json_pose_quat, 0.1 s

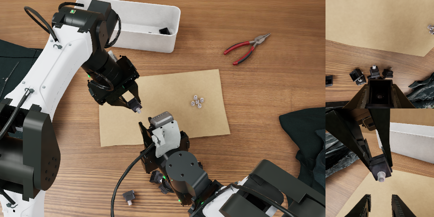R 328 46 127, 84 51 -19, 50 -86 -9, 24. L 381 80 135, -18 -42 -89, 54 -79 27, 23. Camera 6 -7 910, 42 2 -91, 1 -100 -2
{"right": {"position": [0.328, 0.046, 0.127], "rotation": [0.201, -0.752, -0.174, -0.604], "gripper": 0.024}, "left": {"position": [0.381, 0.080, 0.135], "rotation": [0.186, 0.936, 0.261, -0.145], "gripper": 0.023}}

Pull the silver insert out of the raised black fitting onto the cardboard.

{"right": {"position": [0.336, 0.050, 0.131], "rotation": [0.200, -0.753, -0.176, -0.602], "gripper": 0.023}, "left": {"rotation": [0.186, 0.936, 0.260, -0.145], "gripper": 0.000}}
